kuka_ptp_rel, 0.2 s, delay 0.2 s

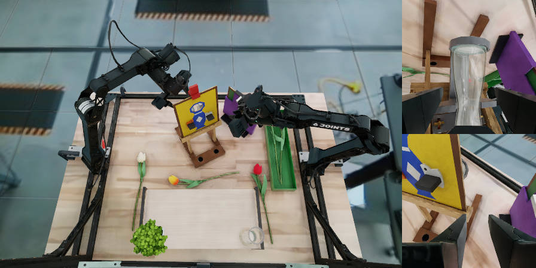R joints -17 75 60 -28 12 20, 148 -111 227, 43 63 -65, 76 -64 -13, 23. L joints 46 115 107 -70 37 85, 219 88 201, -31 -58 -75, 75 -63 18, 69. Camera -311 7 1040, 42 1 -91, 1 -100 0

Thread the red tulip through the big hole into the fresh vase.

R: PTP_REL {A1 5.04, A2 0.82, A3 -1.81, A4 -7.03, A5 -0.94, A6 12.97}
R: GRIP(23.8)
L: PTP_REL {A1 -0.70, A2 -2.97, A3 -4.10, A4 0.77, A5 -2.44, A6 -8.87}
L: GRIP(28.8)
